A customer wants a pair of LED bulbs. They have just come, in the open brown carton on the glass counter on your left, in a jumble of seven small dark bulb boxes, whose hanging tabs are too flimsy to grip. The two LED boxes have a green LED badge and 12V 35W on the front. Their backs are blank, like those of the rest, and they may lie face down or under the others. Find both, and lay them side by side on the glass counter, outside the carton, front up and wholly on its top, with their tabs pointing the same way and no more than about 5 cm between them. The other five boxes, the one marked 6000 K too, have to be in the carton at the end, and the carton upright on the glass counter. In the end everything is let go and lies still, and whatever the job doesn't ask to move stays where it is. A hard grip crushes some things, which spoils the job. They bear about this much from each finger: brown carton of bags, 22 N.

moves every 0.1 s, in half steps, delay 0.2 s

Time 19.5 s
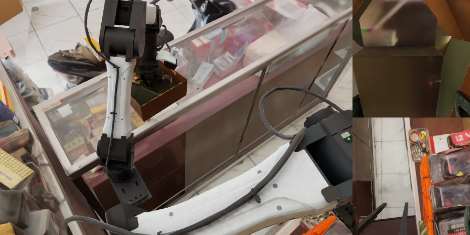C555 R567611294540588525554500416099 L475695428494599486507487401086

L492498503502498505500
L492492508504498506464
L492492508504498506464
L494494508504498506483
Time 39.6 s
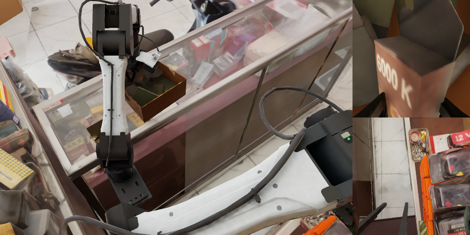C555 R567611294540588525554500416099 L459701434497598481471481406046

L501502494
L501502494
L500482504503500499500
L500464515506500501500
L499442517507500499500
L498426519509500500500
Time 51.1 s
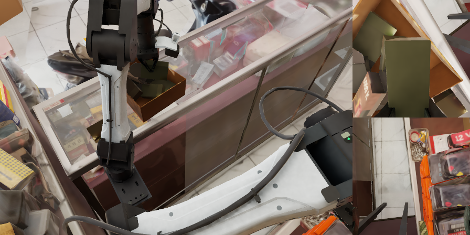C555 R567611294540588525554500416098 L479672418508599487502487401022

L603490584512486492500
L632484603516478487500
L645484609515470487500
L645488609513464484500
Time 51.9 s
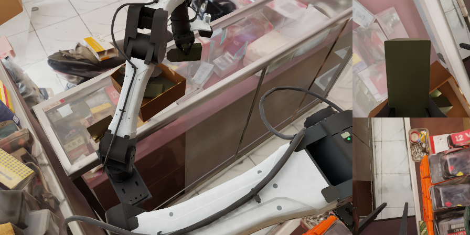C555 R567611294540588525554500416098 L514677448518598499522495403022

L519594486489482500500
L498614475488488502500
L492608483495492502500
L504566506505496498500
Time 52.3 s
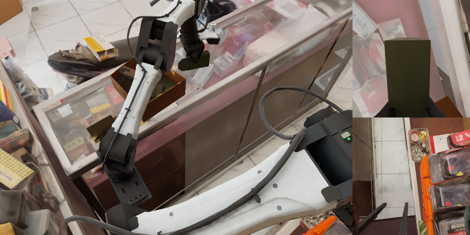C555 R567611294540588525554500416098 L518696449519598495532489406022

L511542514508500497500
L510524513508500497500
L507518509504500500500
L505508504502500501500
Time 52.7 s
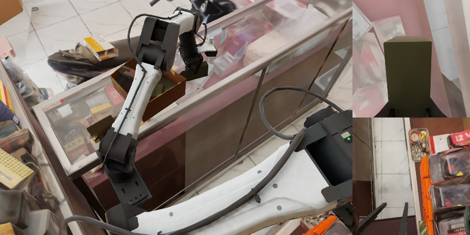C555 R567611294540588525554500416098 L518707450521598498534491406022

L505500504
L505500504502500501533
L504500506504500502533
L505500504504500502517
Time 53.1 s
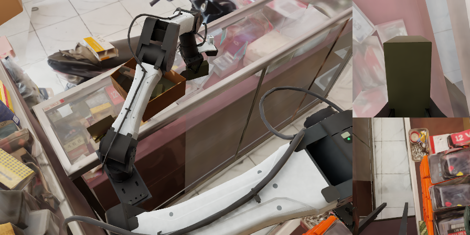C555 R567611294540588525554500416098 L519707450521598499534492406037

L505500504
L503500503
hold
hold
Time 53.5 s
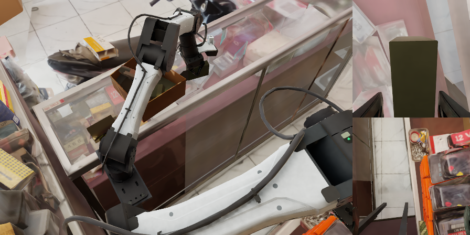C555 R567611294540588525554500416098 L519707451522598500534492406054

hold
hold
hold
hold
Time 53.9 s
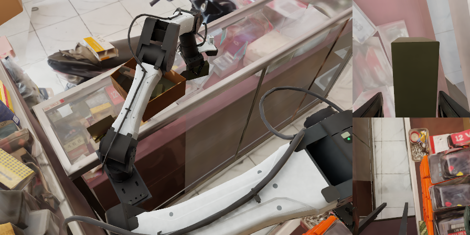C555 R567611294540588525554500416098 L519707451522598500534493406054

hold
hold
hold
L497476503
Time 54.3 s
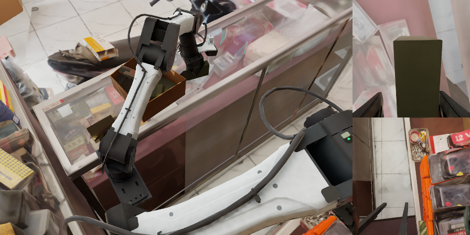C555 R567611294540588525554500416098 L519707451521598501534494406054

L492452508503500497500
L478420499506502496500
L469388491509504495500
L447352472518510495500
L432334462526518491500
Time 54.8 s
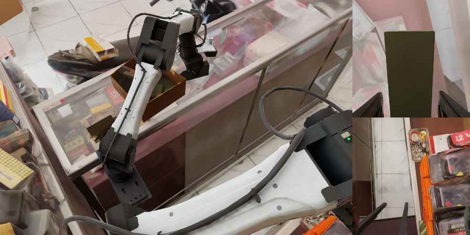C555 R567611294540588525554500416098 L516705448520598498534491406054

L413362438531528489507
L399400421533536490507
L386448402531544494512
L381476398534550493509
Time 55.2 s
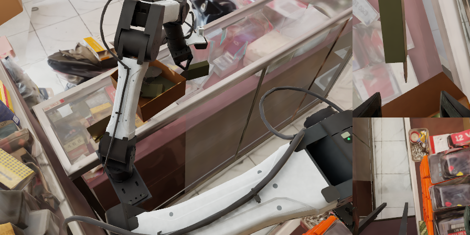C555 R567611294540588525554500416098 L504687439522597507529501404059

L390494406537552494510
L401502418540554493506
L435516443535554495500
L461528464532550497500
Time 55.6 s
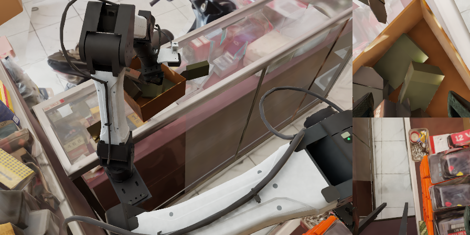C555 R567611294540588525554500416098 L482687423525595519512516402073

L497526492526544496500
L517520507518534495500
L523504517511524494500
L521500507505518493500
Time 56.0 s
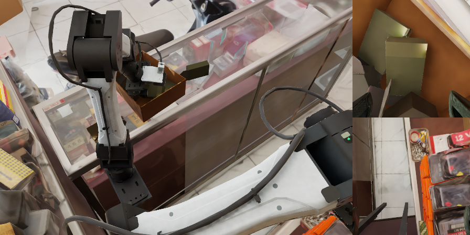C555 R567611294540588525554500416098 L474693417529592528493531405074

L517492507505512493500
L515490506505510493500
L514490508505508493500
L514490508505506493500
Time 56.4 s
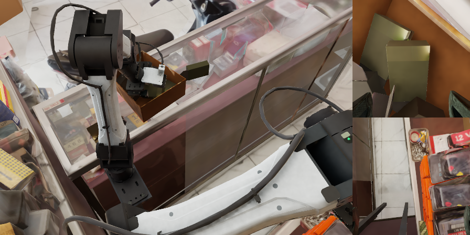C555 R567611294540588525554500416098 L475694418530591528488532406074

L513490506503506493500
L511490505502506494500
L508492506502504496500
L504494506
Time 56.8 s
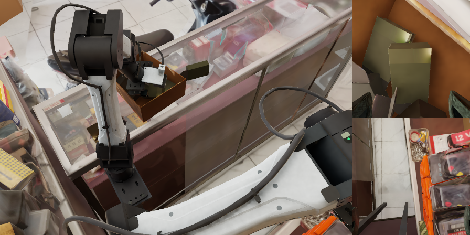C555 R567611294540588525554500416098 L476694418533590528487534407074

L502494505
L501494507
L500496504
L498498504
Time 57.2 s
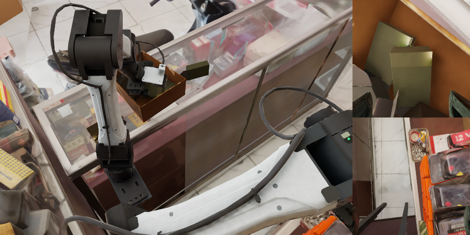C555 R567611294540588525554500416098 L476693419534590528486535407074

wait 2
L502510496
L503520493498500499500
L507534490495500496500
L507544488495500496500
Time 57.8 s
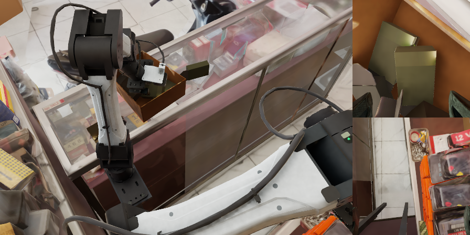C555 R567611294540588525554500416098 L476693419534590529486535407074

L514550489496500494500
L520554485496500494500
L522552485494500493500
L519550486494500493500
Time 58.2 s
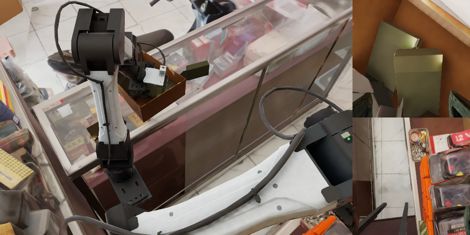C555 R567611294540588525554500416098 L478698422536588530485537408074

L515540496498498495500
L514532502
L509524500
L504518502499494497500
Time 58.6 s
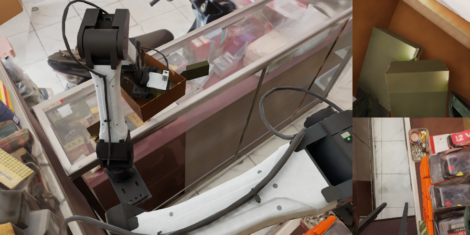C555 R567611294540588525554500416098 L481705423538587530484538409074

L498508504501494498500
L495506496499494497500
L494506493498494499500
L495506491498494499500
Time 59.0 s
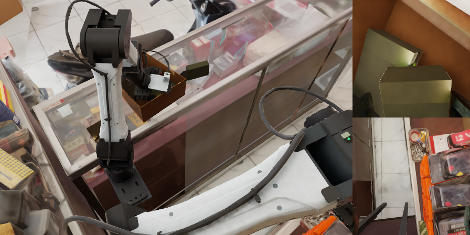C555 R567611294540588525554500416098 L481707423538587530485538409074

L495508491498494499470
L495508491496494498470
L496508489496494498486
L496508489496494498500
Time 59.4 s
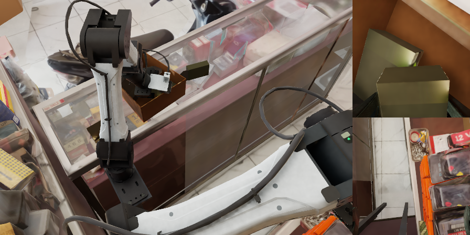C555 R567611294540588525554500416098 L481706423538587531485539409054

L496508489
L497508488
L498506488
L500506489
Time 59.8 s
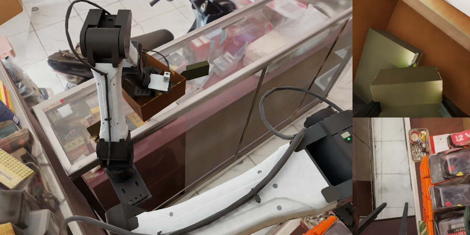C555 R567611294540588525554500416098 L481707423538587531487539409047

L500506491
L499504493
L501504494
L501504494
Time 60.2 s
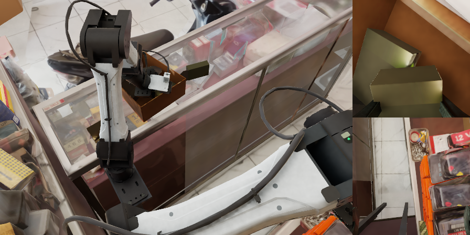C555 R567611294540588525554500416098 L481707423538587531487538408047

L500504496
L500504496
L500502496
L500502496
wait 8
R492506509501492498500 L502496505498496499500
R482514521500482496500 L505490509497492497500
R472528540501462487500 L511484516492480488500
R460534561502444481500 L517476521486468481500
R450542579500428474492 L524470526480456472500
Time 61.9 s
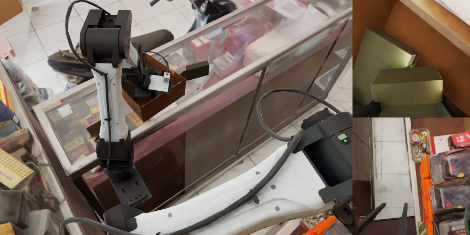C555 R567613295541587527557499418098 L481707422539587530490537407047

R448548589499418467492 L533464530477448468500
R448550591497414462492 L538462534475444467500
R448550589497416457495 L540460537475442467500
R450548590496418450493 L537462540473440473500
